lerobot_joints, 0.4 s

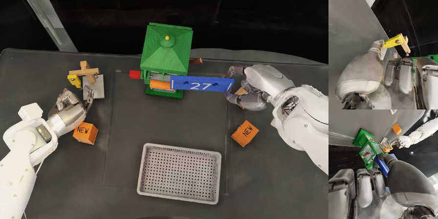R joints 115 -59 -33 101 -57 -5 -9, 517 -138 249, 10 60 -80, -99 12 -4, 8, tips -42 -85 194, -41 -100 193, -25 -77 96, -5 -80 91, 13 -87 82. L joints 21 -38 71 79 118 -40 0, 566 287 108, 97 11 -23, 13 -99 11, 49, tips -49 67 198, -49 127 198, -25 77 98, -4 79 93, 14 85 83. Camera 237 13 950, 30 0 -95, 1 -100 0
{"right_j1.pos": 114.6, "right_j2.pos": -59.2, "right_j3.pos": -33.1, "right_j4.pos": 101.4, "right_j5.pos": -56.7, "right_j6.pos": -4.7, "right_j7.pos": -9.4, "right_grip.pos": 9, "right_thumb_x.pos": -42.2, "right_thumb_y.pos": -85.3, "right_thumb_z.pos": 193.8, "right_index_x.pos": -41.5, "right_index_y.pos": -100.1, "right_index_z.pos": 193.3, "right_middle_x.pos": -25.5, "right_middle_y.pos": -77.4, "right_middle_z.pos": 96.4, "right_ring_x.pos": -5.2, "right_ring_y.pos": -80.3, "right_ring_z.pos": 90.8, "right_little_x.pos": 12.8, "right_little_y.pos": -86.6, "right_little_z.pos": 81.5, "left_j1.pos": 20.9, "left_j2.pos": -38.3, "left_j3.pos": 71.0, "left_j4.pos": 78.7, "left_j5.pos": 117.7, "left_j6.pos": -40.4, "left_j7.pos": -0.4, "left_grip.pos": 53, "left_thumb_x.pos": -49.3, "left_thumb_y.pos": 67.2, "left_thumb_z.pos": 197.6, "left_index_x.pos": -49.4, "left_index_y.pos": 127.3, "left_index_z.pos": 198.5, "left_middle_x.pos": -25.3, "left_middle_y.pos": 77.0, "left_middle_z.pos": 98.0, "left_ring_x.pos": -4.0, "left_ring_y.pos": 79.0, "left_ring_z.pos": 93.1, "left_little_x.pos": 14.3, "left_little_y.pos": 84.8, "left_little_z.pos": 82.5}

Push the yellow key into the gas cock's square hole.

{"right_j1.pos": 114.6, "right_j2.pos": -59.2, "right_j3.pos": -33.1, "right_j4.pos": 101.4, "right_j5.pos": -56.7, "right_j6.pos": -4.7, "right_j7.pos": -9.4, "right_grip.pos": 0, "right_thumb_x.pos": -42.4, "right_thumb_y.pos": -84.9, "right_thumb_z.pos": 193.9, "right_index_x.pos": -41.4, "right_index_y.pos": -100.0, "right_index_z.pos": 193.2, "right_middle_x.pos": -25.5, "right_middle_y.pos": -77.4, "right_middle_z.pos": 96.4, "right_ring_x.pos": -5.2, "right_ring_y.pos": -80.3, "right_ring_z.pos": 90.8, "right_little_x.pos": 12.8, "right_little_y.pos": -86.6, "right_little_z.pos": 81.5, "left_j1.pos": 24.7, "left_j2.pos": -38.0, "left_j3.pos": 68.2, "left_j4.pos": 74.7, "left_j5.pos": 117.7, "left_j6.pos": -41.1, "left_j7.pos": -1.7, "left_grip.pos": 48, "left_thumb_x.pos": -48.5, "left_thumb_y.pos": 68.9, "left_thumb_z.pos": 197.4, "left_index_x.pos": -48.6, "left_index_y.pos": 125.1, "left_index_z.pos": 198.2, "left_middle_x.pos": -25.3, "left_middle_y.pos": 77.0, "left_middle_z.pos": 98.0, "left_ring_x.pos": -4.1, "left_ring_y.pos": 79.0, "left_ring_z.pos": 93.1, "left_little_x.pos": 14.3, "left_little_y.pos": 84.8, "left_little_z.pos": 82.5}
